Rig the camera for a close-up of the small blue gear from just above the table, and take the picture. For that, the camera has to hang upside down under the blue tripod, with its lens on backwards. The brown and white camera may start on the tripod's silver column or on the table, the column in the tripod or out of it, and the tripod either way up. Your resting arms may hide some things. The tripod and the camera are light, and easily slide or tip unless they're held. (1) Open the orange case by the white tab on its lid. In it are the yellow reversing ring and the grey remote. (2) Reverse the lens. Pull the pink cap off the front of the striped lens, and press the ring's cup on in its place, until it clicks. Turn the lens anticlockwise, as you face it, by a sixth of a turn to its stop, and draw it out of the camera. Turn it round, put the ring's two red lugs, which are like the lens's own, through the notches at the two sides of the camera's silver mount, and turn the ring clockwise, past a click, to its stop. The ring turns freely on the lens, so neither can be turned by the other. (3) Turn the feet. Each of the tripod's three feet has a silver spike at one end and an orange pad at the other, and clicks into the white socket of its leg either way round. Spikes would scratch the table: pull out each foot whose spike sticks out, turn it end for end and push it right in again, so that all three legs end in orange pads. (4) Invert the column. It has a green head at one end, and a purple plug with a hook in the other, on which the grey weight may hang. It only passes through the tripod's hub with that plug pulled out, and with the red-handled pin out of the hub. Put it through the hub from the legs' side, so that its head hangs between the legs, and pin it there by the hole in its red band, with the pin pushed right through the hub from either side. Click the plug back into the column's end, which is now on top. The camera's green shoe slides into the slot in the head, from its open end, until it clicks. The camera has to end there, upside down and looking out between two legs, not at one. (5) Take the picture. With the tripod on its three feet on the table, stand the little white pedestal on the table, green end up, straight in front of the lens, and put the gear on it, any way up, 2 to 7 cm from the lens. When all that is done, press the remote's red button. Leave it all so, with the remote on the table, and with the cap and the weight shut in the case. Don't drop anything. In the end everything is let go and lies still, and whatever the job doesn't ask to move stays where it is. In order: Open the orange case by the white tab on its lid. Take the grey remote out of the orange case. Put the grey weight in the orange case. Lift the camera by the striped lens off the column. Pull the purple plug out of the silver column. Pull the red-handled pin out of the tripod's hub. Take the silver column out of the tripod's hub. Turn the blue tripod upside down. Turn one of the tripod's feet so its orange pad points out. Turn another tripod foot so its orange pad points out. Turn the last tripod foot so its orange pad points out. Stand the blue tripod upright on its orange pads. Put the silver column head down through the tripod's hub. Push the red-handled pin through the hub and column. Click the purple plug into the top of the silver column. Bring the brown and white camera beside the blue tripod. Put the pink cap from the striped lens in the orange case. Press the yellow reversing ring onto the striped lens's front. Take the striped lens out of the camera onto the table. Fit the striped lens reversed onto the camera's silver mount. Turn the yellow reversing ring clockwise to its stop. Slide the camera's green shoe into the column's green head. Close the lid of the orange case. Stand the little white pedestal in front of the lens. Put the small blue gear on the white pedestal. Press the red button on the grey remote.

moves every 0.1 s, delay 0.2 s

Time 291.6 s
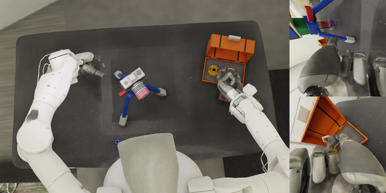C576 R599866374531521593595500468032e626806257 L456847366562570465481557580058e412779283

R512503507500505500490
R511502507500505500490
R510502507500504500490
R509502506501503500490e493512499
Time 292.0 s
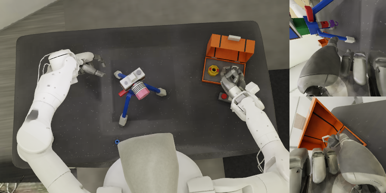C576 R604868377538521590592500462032e624811257 L456847366562570465481557580058e412779283

R508503505501503500490e492514497
R506507503
R506505504500502501490
R505503504
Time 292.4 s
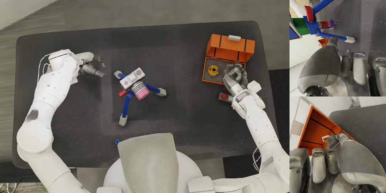C576 R608869379541521589591500458032e622814257 L456847366562570465481557580058e412779283

R504503503500502500490
R504503503e493510499
R504504502500502500490e493511498
R503505501
